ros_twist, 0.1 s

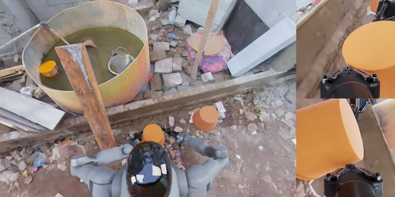R 475 -106 134, 50 80 -34, 43 11 90, 0. L 440 67 149, 72 -35 -60, -66 -62 -43, 0. Camera -1 -1 1568, 49 1 -87, 1 -100 -1

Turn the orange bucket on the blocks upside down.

right_twist: {linear: {x: -0.014, y: 0.012, z: -0.004}, angular: {x: -0.02, y: 0.02, z: 0.01}}
right_gripper: {position: 0.000}
left_twist: {linear: {x: -0.008, y: -0.008, z: -0.011}, angular: {x: -0.01, y: 0.07, z: -0.02}}
left_gripper: {position: 0.000}
